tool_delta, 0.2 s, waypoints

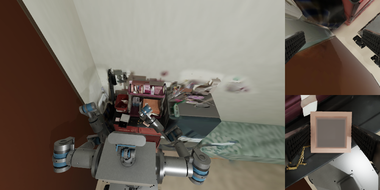R 86 1184 596, 21 94 27, 80 -1 -60, 69. L -408 1083 563, 4 96 27, 66 18 -73, 93. Camera 1204, 2 77 64, 100 -3 0

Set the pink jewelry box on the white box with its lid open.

R500500500500500500492
